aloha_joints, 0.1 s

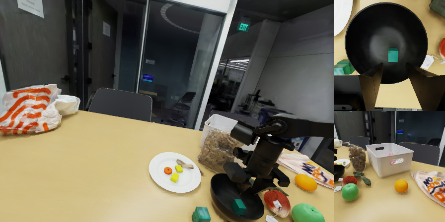R joints 34 109 90 -70 0 36, 298 200 98, 0 1 -100, -4 -100 -1, 42. Camera 7 562 431, 93 -16 -32, -11 -98 19
[0.586, 1.911, 1.571, -1.227, -0.006, 0.623, 0.49]

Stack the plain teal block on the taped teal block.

[0.588, 1.916, 1.524, -1.169, -0.003, 0.631, 0.49]
